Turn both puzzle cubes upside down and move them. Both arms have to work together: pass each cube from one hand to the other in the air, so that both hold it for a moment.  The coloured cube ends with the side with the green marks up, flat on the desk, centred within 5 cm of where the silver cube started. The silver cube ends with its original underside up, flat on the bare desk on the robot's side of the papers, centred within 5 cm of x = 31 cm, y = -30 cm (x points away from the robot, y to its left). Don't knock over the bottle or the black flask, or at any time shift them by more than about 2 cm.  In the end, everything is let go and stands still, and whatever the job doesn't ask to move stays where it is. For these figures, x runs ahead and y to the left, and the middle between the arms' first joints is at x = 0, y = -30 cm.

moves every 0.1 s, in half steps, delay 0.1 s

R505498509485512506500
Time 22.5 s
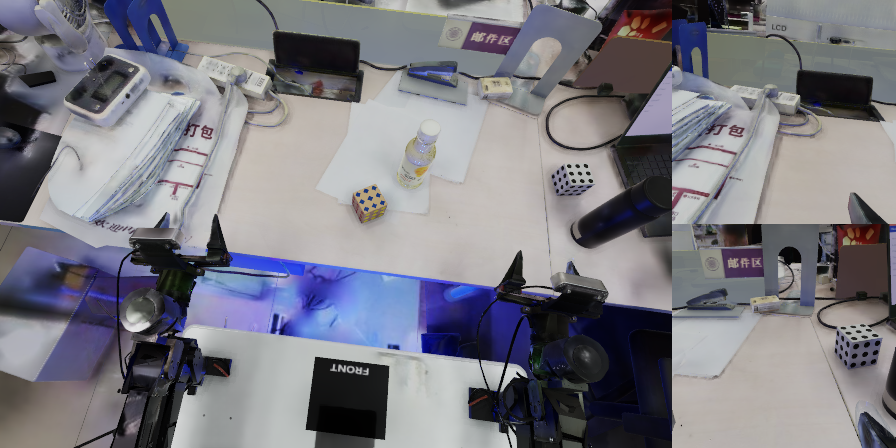C568 R597657298520508598598503479088 L440652316506504600600493495088

R512496517467524512500
R523490524463534514500
R527494527464538516500
R528504531464540518500
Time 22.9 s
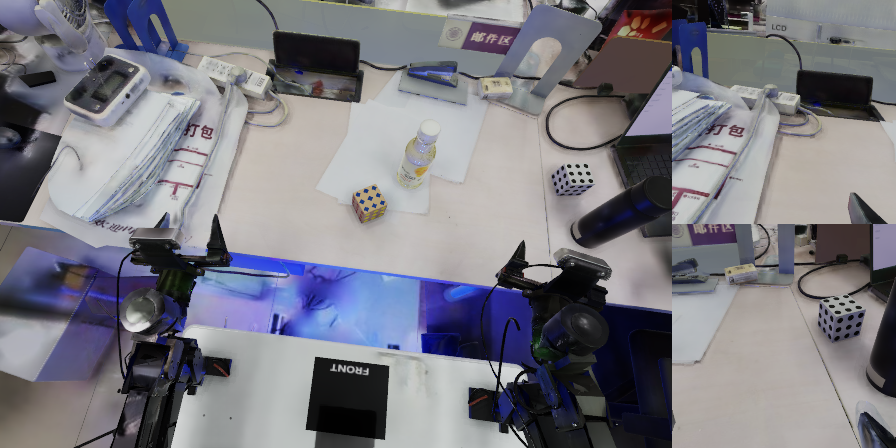C568 R600657303534533588593503463088 L440652316506504600600493495088

R530506535466540520500
R533510542470544520500
R536514548472546519500
R540518554476548517500
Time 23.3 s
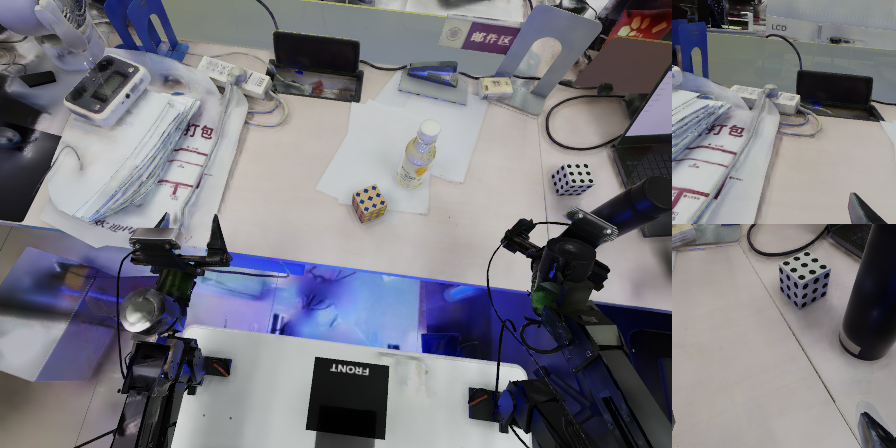C568 R605658311548554570582502442088 L440652316506504600600493495088

R545520557478550515500
R548526565481552512500
R552530568485554512500
R555534574489556509500
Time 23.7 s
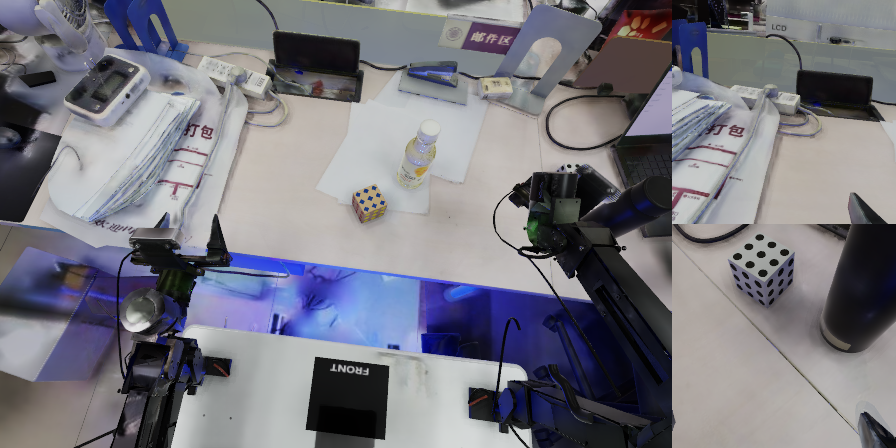C568 R613663325560567544560499420088 L440652316506504600600493495088

R557536578493558505500
R557538576494556503500
R557536572498554500500
R550532563500546498500
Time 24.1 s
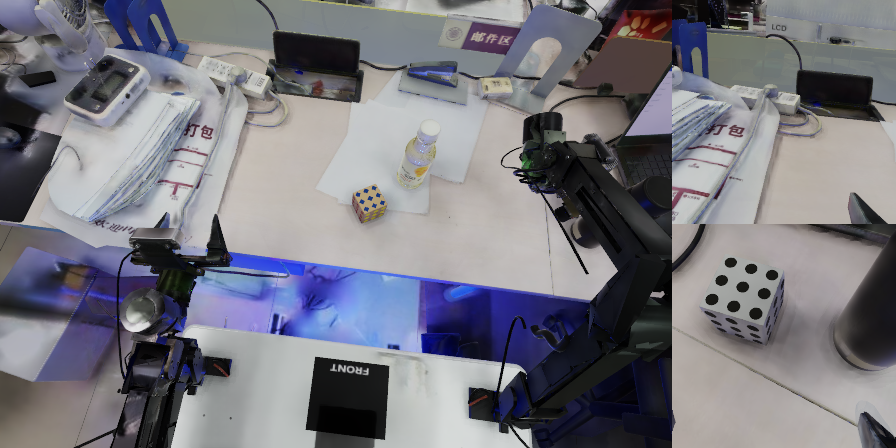C568 R625672345567572516525498403088 L440652316506504600600493495088

R544528551500540496500
R535520538500532496500
R528516529500528496500
R517506510498516496500
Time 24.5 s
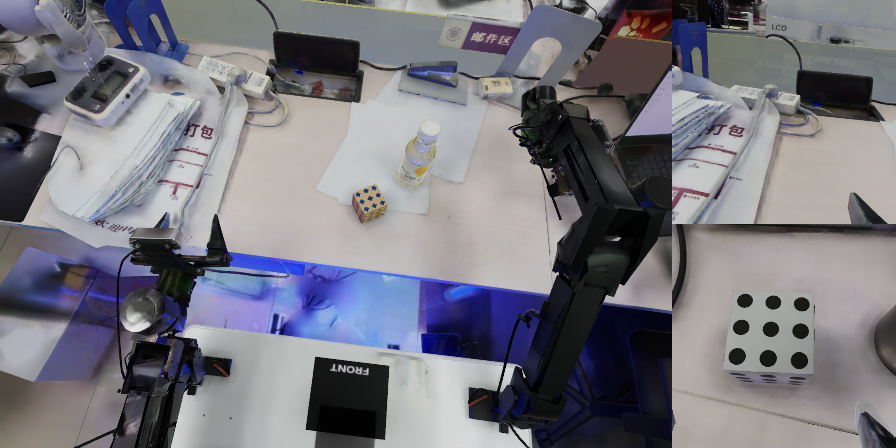C568 R632677355569572504506499400088 L440652316506504600600493495088

R509498493496508496500
R505490491
R503492494
R503496494
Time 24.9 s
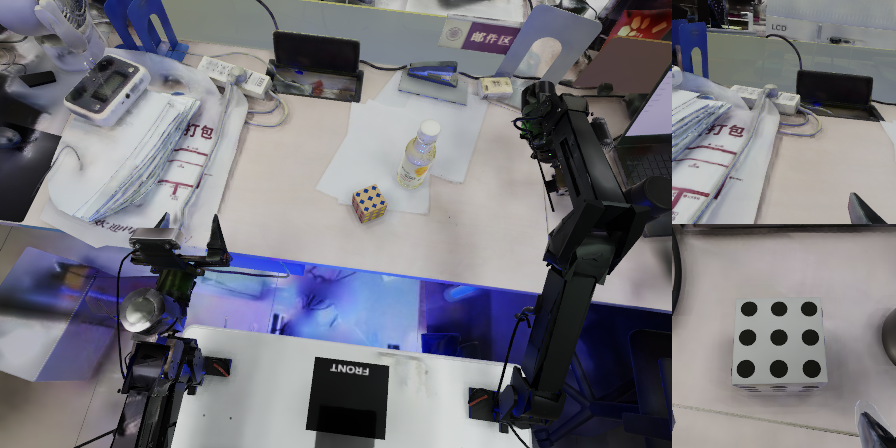C568 R633678357569572500501499400088 L440652316506504600600493495088

R503496494
R501496494
R502496498
hold
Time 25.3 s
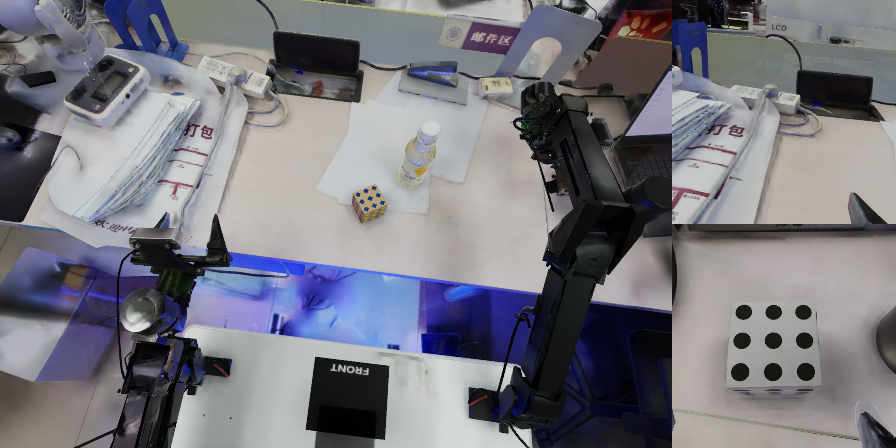C568 R633678356570571499500498400088 L440652316506504600600493495088

hold
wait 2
R524520499
R546542497
R558550499
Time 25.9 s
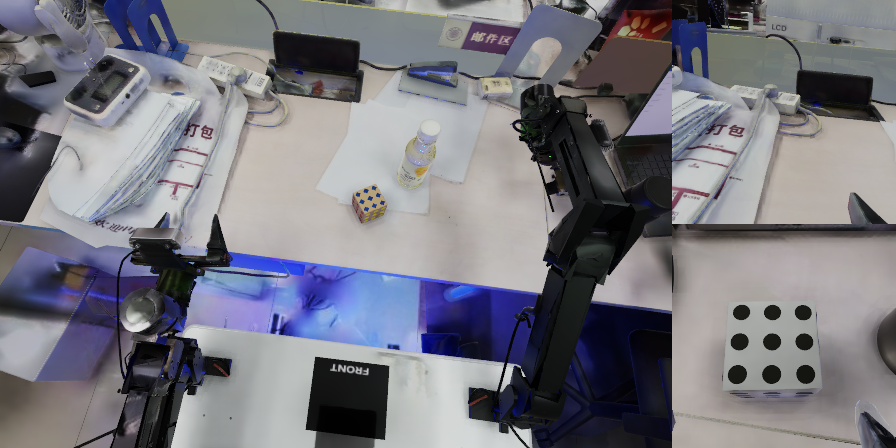C568 R637682355571571498500496400088 L440652316506504600600493495088

R555544504
R539536508
R525534507
R513522507
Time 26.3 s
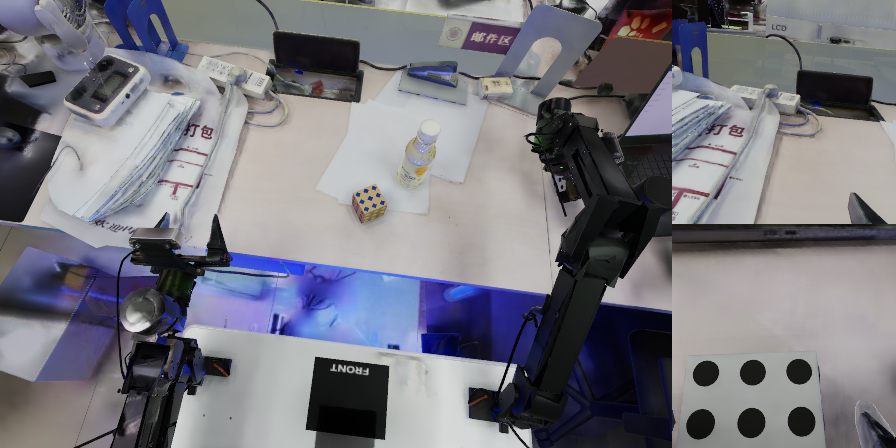C568 R646688354571570498499497400088 L440652316506504600600493495088

R505512506
R498506504
R496506504
R496506504
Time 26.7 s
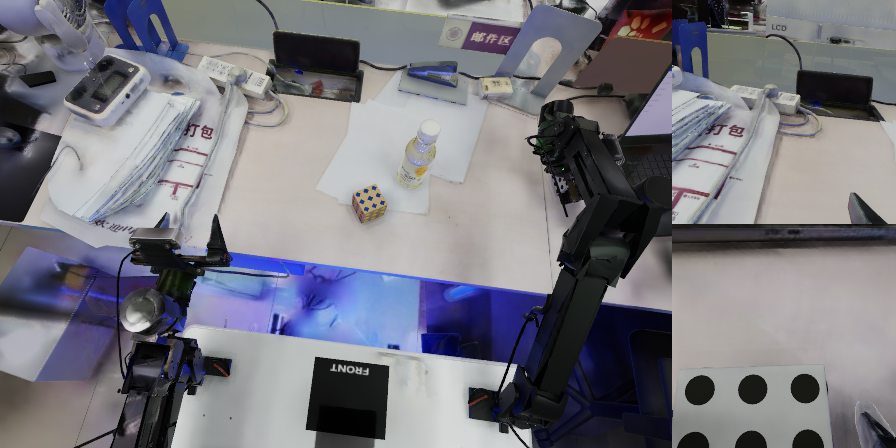C568 R647689355571570498499498400088 L440652316506504600600493495088

R496506502
R498504502
hold
hold
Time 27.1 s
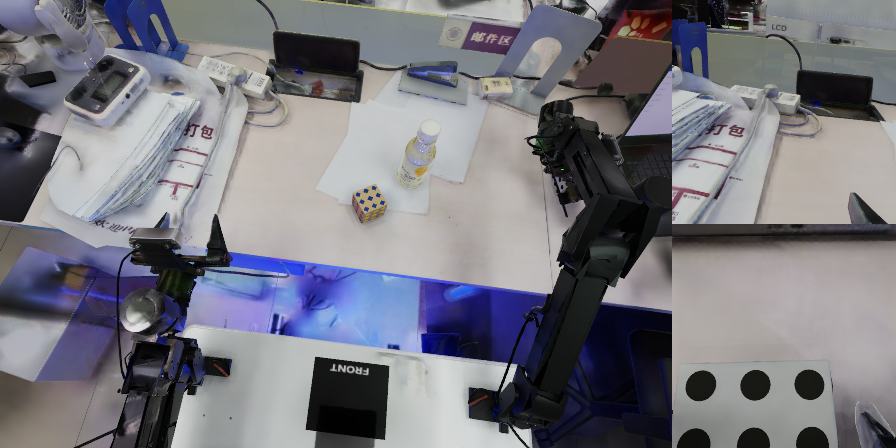C568 R646690355570571499500498400088 L440652316506504600600493495088

hold
R500500500500498500460
R500500500500498500460
R500498500502500500470
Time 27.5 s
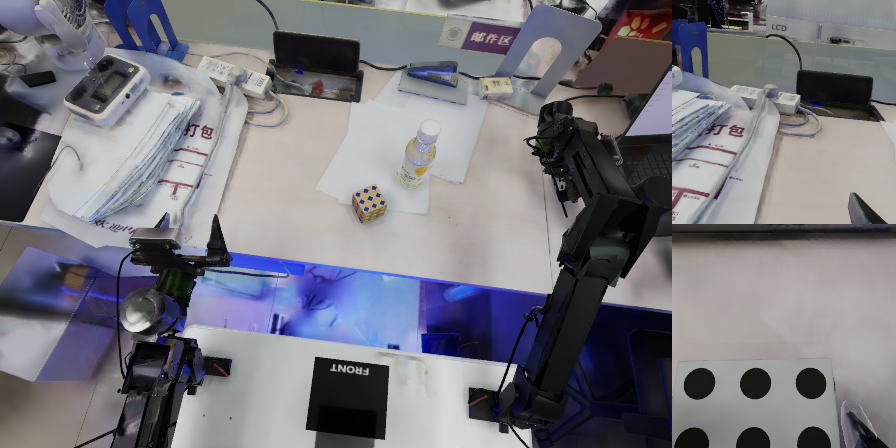C568 R646691355570571499501497400057 L440652316506504600600493495088

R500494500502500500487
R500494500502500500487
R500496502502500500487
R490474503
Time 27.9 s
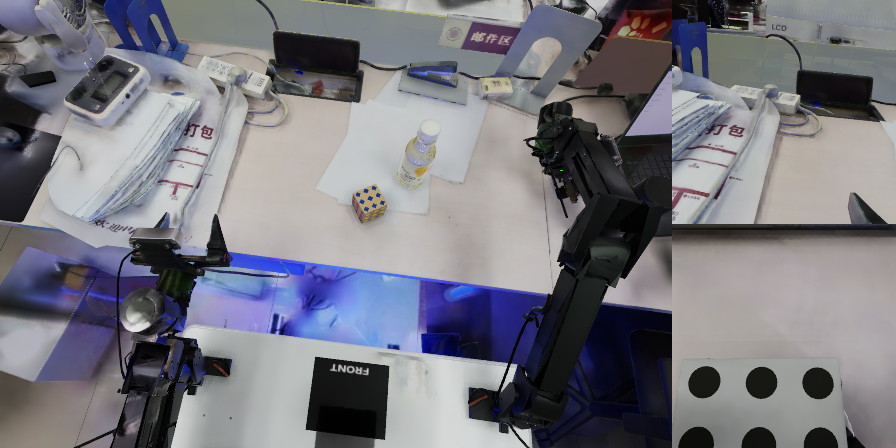C568 R646691355570571499501497400057 L440652316506504600600493495088

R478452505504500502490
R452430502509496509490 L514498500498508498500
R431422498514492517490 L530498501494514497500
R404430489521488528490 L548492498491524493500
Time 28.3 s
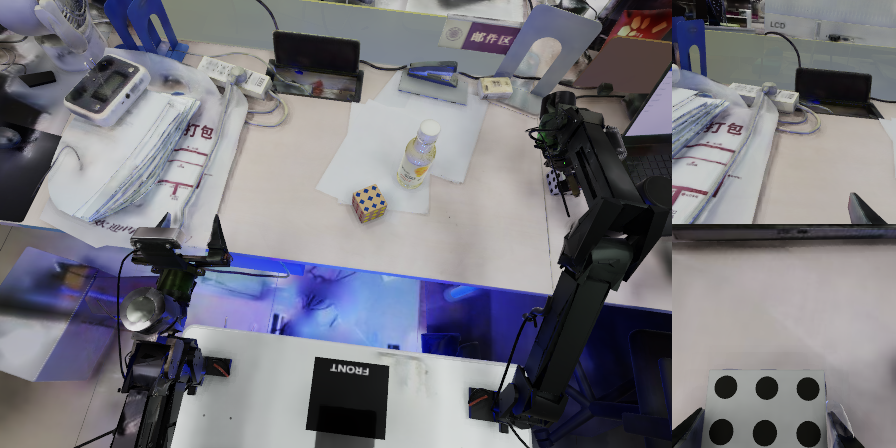C568 R639678356567574505504504400048 L442653316509506599599493491088

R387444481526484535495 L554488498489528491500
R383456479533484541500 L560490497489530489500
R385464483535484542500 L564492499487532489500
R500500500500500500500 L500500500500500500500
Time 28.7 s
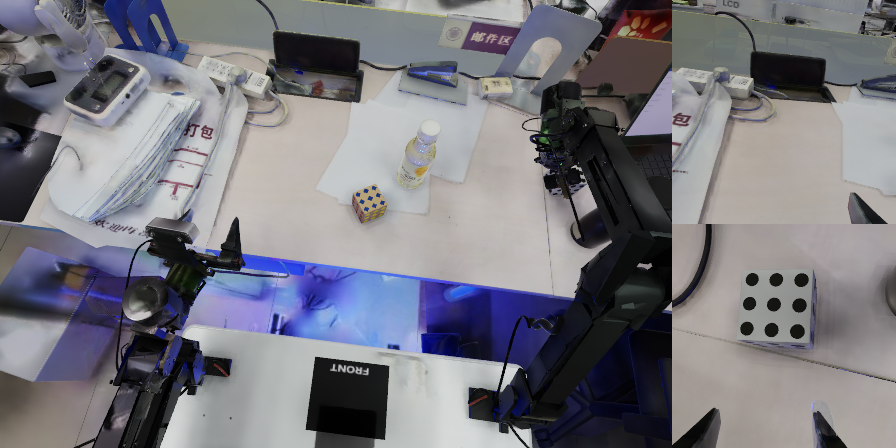C568 R618668351546585526510524404044 L453653315528515595595486474088

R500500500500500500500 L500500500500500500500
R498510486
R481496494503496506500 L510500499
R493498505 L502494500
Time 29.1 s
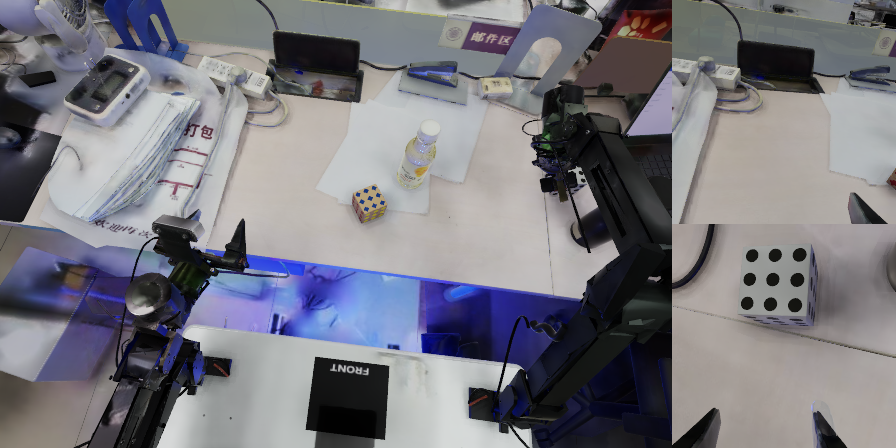C568 R618667350547585526510524403044 L453653315528515595596486474088

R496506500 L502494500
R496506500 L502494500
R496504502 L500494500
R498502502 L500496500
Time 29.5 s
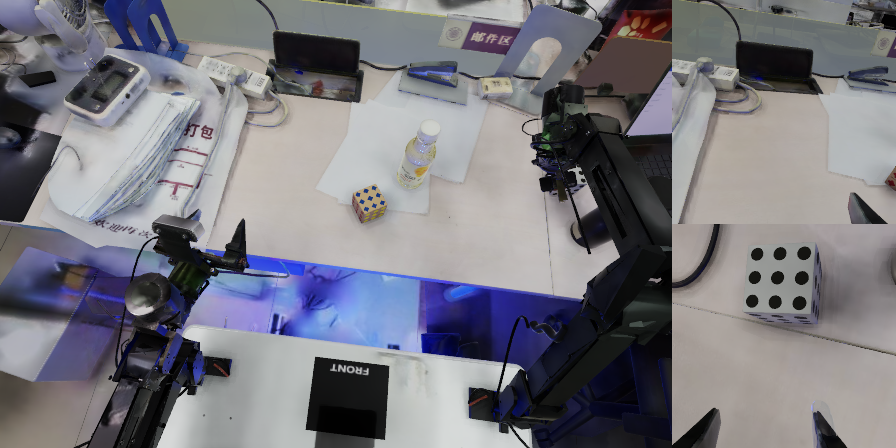C568 R618667350546585527511524404044 L453653315528515595595485474088

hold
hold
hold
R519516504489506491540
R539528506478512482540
